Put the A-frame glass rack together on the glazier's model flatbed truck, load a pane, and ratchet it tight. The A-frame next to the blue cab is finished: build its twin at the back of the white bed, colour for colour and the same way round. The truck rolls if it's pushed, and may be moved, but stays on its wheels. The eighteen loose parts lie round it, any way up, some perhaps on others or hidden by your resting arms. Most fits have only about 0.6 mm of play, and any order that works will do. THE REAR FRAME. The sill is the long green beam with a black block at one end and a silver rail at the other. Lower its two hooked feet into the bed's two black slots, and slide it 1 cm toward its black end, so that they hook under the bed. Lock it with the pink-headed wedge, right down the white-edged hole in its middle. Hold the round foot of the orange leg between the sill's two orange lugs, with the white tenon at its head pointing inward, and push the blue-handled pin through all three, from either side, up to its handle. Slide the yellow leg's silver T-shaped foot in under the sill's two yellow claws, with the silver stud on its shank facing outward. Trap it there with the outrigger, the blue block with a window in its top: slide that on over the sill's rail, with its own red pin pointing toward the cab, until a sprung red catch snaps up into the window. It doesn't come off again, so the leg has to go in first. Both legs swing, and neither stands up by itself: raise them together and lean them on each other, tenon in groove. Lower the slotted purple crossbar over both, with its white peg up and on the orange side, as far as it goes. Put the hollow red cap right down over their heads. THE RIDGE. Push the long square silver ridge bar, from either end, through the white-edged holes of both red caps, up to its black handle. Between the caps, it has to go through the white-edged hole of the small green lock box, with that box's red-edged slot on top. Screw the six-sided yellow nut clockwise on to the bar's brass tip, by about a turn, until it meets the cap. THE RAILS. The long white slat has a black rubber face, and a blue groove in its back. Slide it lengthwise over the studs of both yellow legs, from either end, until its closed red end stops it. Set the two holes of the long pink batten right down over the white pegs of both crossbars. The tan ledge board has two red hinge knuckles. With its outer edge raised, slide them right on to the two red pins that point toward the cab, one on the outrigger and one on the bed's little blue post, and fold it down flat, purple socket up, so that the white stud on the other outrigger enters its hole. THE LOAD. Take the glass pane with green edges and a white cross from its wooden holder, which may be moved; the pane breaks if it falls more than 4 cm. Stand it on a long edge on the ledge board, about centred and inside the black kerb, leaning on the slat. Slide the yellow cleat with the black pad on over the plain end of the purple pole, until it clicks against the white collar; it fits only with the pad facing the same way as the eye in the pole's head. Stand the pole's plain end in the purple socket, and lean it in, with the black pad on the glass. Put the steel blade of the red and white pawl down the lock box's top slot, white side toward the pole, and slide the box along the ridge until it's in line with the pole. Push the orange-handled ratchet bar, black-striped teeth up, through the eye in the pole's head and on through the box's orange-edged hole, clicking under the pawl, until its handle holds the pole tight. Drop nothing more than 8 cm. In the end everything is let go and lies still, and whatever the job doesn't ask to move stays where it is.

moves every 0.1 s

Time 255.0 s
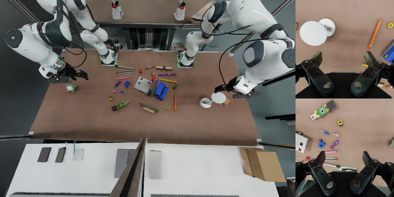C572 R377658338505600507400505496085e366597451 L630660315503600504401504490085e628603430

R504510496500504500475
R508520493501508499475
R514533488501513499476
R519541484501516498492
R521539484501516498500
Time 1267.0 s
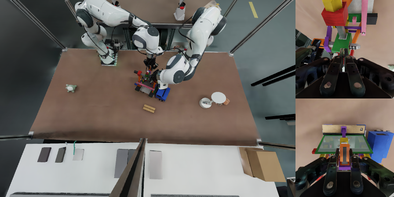C572 R506693385500600497590499457022e401609443 L504681360460578548443520420000e602612423

R493503494 L485504489507506498500
R493503494 L487504489506505499500
R493503494 L488504489506505499500
R493503494 L489504490506505499500
R493503494 L489503491506505499500
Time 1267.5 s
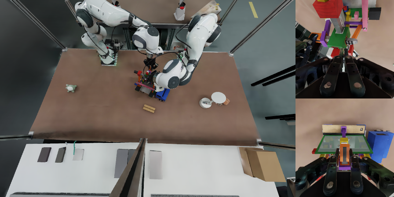C572 R506693385500600497590499457022e401609443 L499680359462574556440526425000e597620415

R493503494 L488504491505505499500
R493503494 L488504491505505499500
R493503494 L488508494505505499500
R493503494 L489512497505504499500
R493503494 L490514498504504499500
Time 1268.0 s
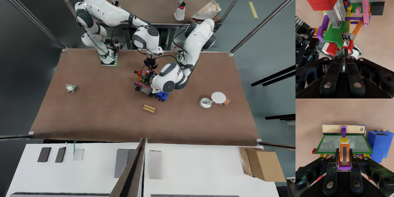C572 R506693385500600497590499457022e401609443 L494680359465571561437530429000e593628410

R493503494 L492514499504503499500
R493503494 L496512500503503499500
R493503494 L498512501502502499500
R493503494 L500512502
R493503494 L501511502
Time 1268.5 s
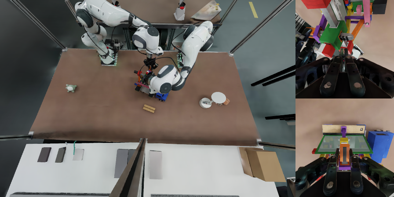C572 R506693385500600497590499457022e401609443 L492682361466570563436532430000e591631409

R493503494 L502511501
R493503494 L502510500
R493503494 L502509499
R493503494 L502509499
R493503494 L502508499
R493503494 L502508499
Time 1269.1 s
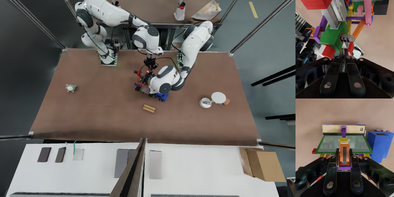C572 R506693385500600497590499457022e401609443 L492684362466569564436533431000e591631409

R493503494 L502506498
R493503494 L501505497
R493503494 L501503497
R493503494 L501501497
R493503494 L501499498
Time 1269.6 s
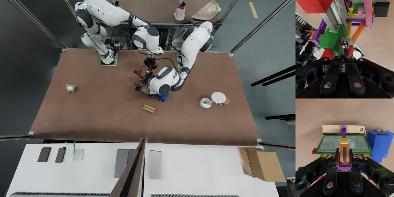C572 R506693385500600497590499457022e401609443 L493686362467569564436534431000e591632408

R493503494 L500498498
R493503494 L500498498
R493503494 L500498498
R493503494
R493503494
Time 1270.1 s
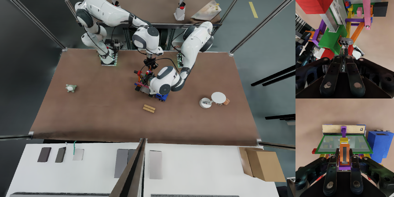C572 R506693385500600497590499457022e401609443 L493685361467569564435533431000e591632408

R493503494
R493503494
R493503494
R494502493 L500501502
R495502493499500502490 L501501504
R495502493 L502500506
R495502493 L503500507
R494502492 L505500509
R494502491 L506501510
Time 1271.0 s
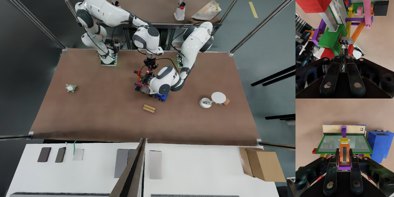C572 R506693385499600498590500457022e401609443 L492685362467569564435533432000e591632408

R493502490 L507500511
R493502489 L508499512
R492502487 L508498512
R491502485 L509497513
R491502484 L509497513
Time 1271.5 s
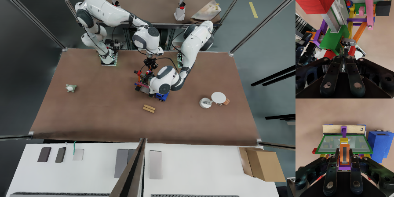C572 R506693385499600498590500457022e401609443 L493686363467569565434533432000e592630409

R490502483 L508497512
R490502483 L507497510
R490502483 L507497510
R490502483 L507497510
R490502483 L507497510
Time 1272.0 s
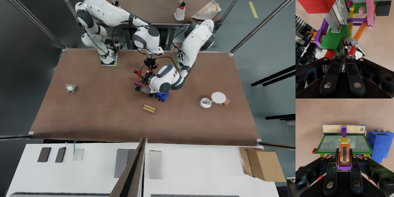C572 R506693385499600498590500457022e401609443 L493685364467570564435532431000e592628411

R490502483 L507498510
R490502483 L506501510
R490502484 L505505509
R490502484 L502508506
R490502483 L501509505503501500500
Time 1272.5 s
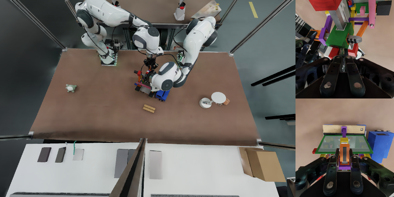C572 R506693385499600498590500457022e401609443 L495683365466571562436531430000e594624413

R490502483 L501508505503501499500
R490502483 L501508505503502499500
R490502483 L501508505502502499500
R490502483 L501508505502502499500
R491502485498500501490 L499506501502501499500
R492501486499500500490 L497505497502501499500
R493501488 L495504492502501499500
R494501491 L493503488502501499500
R494502492 L492502483502501499500
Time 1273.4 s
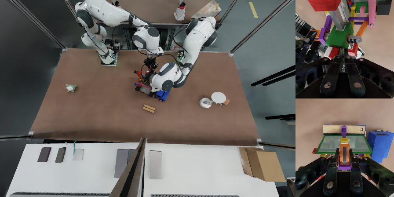C572 R506693385499600498590500456022e401609443 L495683365465570562435531430000e594624413

R495502493 L492501478
R495502494 L497499473
R495502494 L503498470502500498500
R495502494 L511498469502500497500
R495502494 L515498471501500497500
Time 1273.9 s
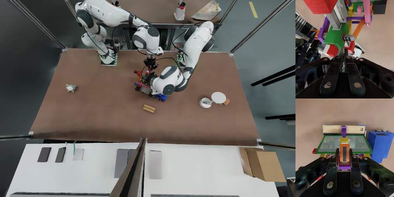C572 R506693385499600498590500456022e401609443 L496680358465568564434531432000e593632407

R495502494 L515500474500500497500
R495502494 L510503481500499496500
R495502494 L509504486500499496500
R495502494 L508505489500500496500
R495502494 L509505490500500496500
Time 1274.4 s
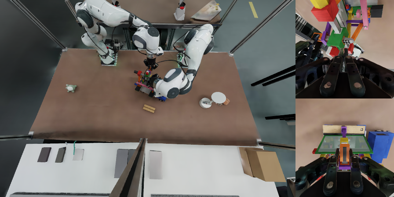C572 R506693385499600499590500456022e401609443 L501679354465568564434531431000e594635404

R495502494 L510505489500500496500
R495502494 L510505489500500496500
R495502494 L510506489500500496500
R495502494 L509506489500500497500
R495502494 L506507490500500497500
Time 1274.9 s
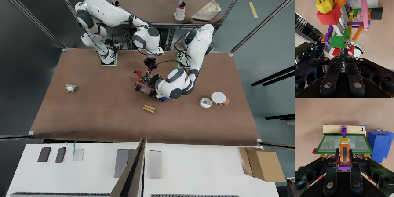C572 R506693385499600499590500456022e401609443 L504678352465568564435531431000e595635404

R495502494 L504507492500500497500
R495502494 L502507493500501497500
R495502494 L502507494500501497500
R495502494 L501508494500501497500
R495502494 L501508494500501497500
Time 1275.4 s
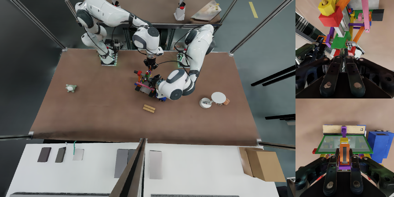C572 R506693385499600499590500456022e401609443 L505679352466568565434533432000e595636403

R495502494 L498506493
R495502494 L496502492
R495502494 L494495491497499500500
R495502494 L495489491496499501500
R495502494 L497485492496499502500
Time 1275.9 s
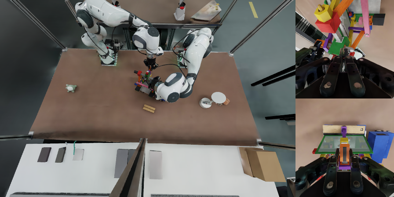C572 R506693385499600499590500456022e401609443 L505682351468568566435535433000e593641401

R495502494 L500487495496499502500
R495502494 L501492497
R495502494 L502497500e502493503
R495502494
R495502494
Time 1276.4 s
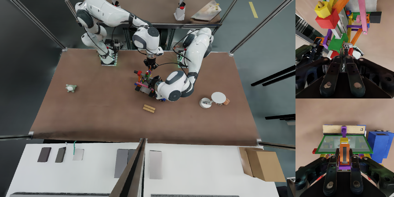C572 R506693385499600499590500456022e401609443 L504679350467569564435533431000e593641401

R495502494 L502501501
R495502494 L501501501
R495502494 L501502502e501496501
R495502494 L500501502
R495502494 L499501502e500501500
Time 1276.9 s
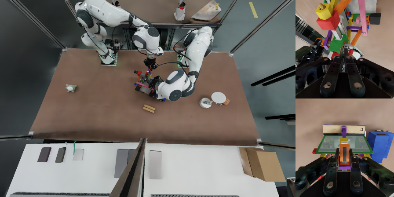C572 R506693385499600499590500456022e401609443 L505680350467570564435533431000e594639402

R495502494 L498500502
R495502494 L498499501
R495502494 L498499500e499506497
R495502494 Le498506497
R495502494
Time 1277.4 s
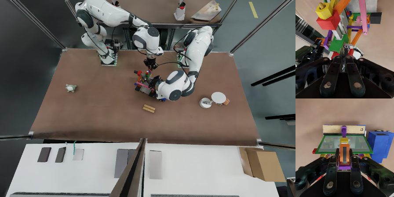C572 R506693385499600499590500456022e401609443 L505680350467569564435532431000e594638402

R497501496
R499501498500500500490
R500500500
R501500503501500499490
R502500505
R503500507
R504500509
R505500511
R505500511
R505500511
R505500511
R504500511
R504500509
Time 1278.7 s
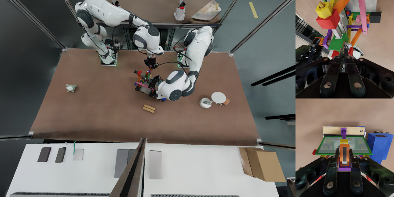C572 R507693386500600499590500457022e401609443 L505679350466569564435532431000e594638402

R502500507
R501501505
R501501505
R501501505
R501501505
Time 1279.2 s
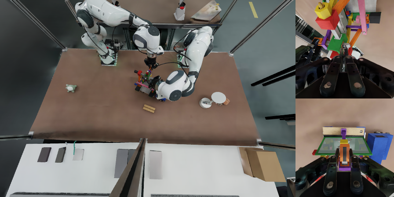C572 R507692387500600499590500457022e401609443 L505680350466569564435532431000e594639402

R500501505
R500501505
R500501504
R500501504
R500501504
R498501503 L512500502499500498500
R497501501 L523500502496500497500
R495501501 L532499503494500496500
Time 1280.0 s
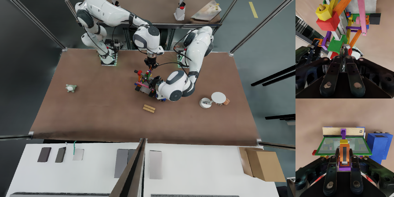C572 R507692387500600499590499456022e401609443 L505680349467570564435532431000e594639402

R493501500 L539498505493500496500
R492501499 L543498507492500495500
R491501499 L545499508491500495500
R490501498 L551501510490501494500
R490501498 L556503511489501493500
